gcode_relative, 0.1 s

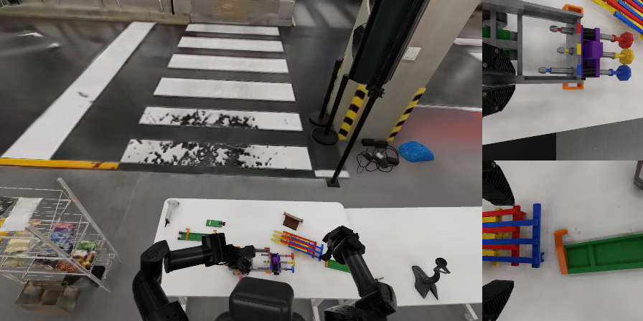R 478 -430 85, 12 20 -97, -92 40 -3, 91. L 380 -9 87, -2 -51 -86, -100 4 0, 12. Camera -95 78 1398, 69 -4 -72, -2 -100 3

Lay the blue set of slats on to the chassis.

T1 G91 G1 X-0.5 Y1.3 Z-0.5 A0.2 B0.3 C0.1 S91.2
T2 G91 G1 X0.0 Y0.0 Z0.0 A0.0 B0.0 C0.0 S0.0
